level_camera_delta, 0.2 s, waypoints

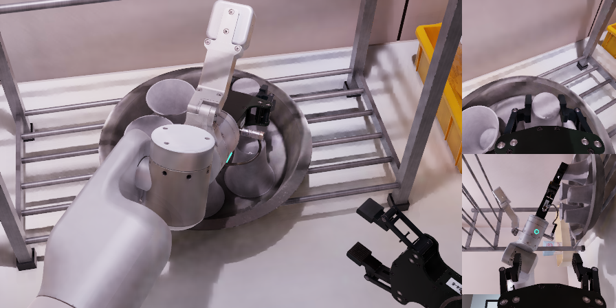R 135 598 382, -71 0 70, 0 100 0, 69. L 18 647 625, 26 44 86, 96 1 -29, 35. Camera 782, 0 78 63, 100 0 0

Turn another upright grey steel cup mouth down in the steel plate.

R500500500500500500501 L499509501500500500465
